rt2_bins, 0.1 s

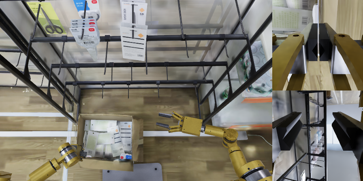R 368 -178 620, 30 93 -20, -95 32 2, 44. L 220 296 343, -2 -4 -100, -99 13 2, 2. Camera 68 -50 1909, 35 -1 -94, -5 -100 -1

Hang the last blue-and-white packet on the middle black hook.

0 128 128 128 128 128 128 130 129 128 142 128 128 128 255
